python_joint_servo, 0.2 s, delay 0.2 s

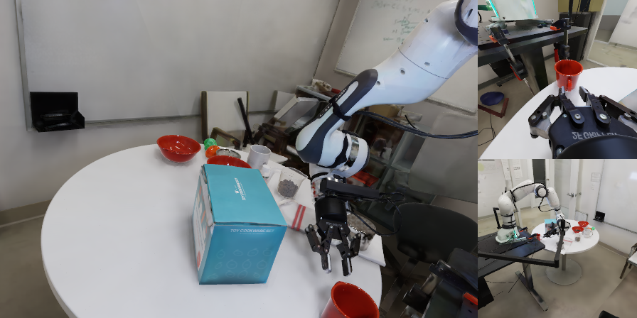R joints -22 60 -1 -100 20 99 7, 351 -51 71, -64 62 -45, 69 72 1, 41. Camera 247 504 504, 57 -70 -42, -69 -69 22
arm.servo_j([-0.377, 1.052, -0.011, -1.741, 0.345, 1.727, 0.126])
arm.gripper.move(0.041)

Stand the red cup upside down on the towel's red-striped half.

arm.servo_j([-0.371, 1.045, -0.006, -1.791, 0.352, 1.776, 0.119])
arm.gripper.move(0.042)
